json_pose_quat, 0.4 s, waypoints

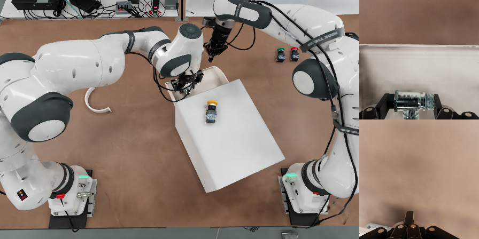R 557 -128 151, -37 25 -89, 27 -89 -36, 0. L 381 -5 173, -1 1 -100, 38 -92 -1, 61. Camera -95 27 1024, 36 0 -93, -1 -100 -1
{"right": {"position": [0.557, -0.128, 0.151], "rotation": [0.161, -0.958, -0.168, 0.167], "gripper": 0.000}, "left": {"position": [0.381, -0.005, 0.173], "rotation": [0.004, -0.981, -0.195, 0.003], "gripper": 0.061}}

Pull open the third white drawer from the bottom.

{"left": {"position": [0.386, -0.009, 0.166], "rotation": [0.002, -0.980, -0.197, 0.001], "gripper": 0.021}}
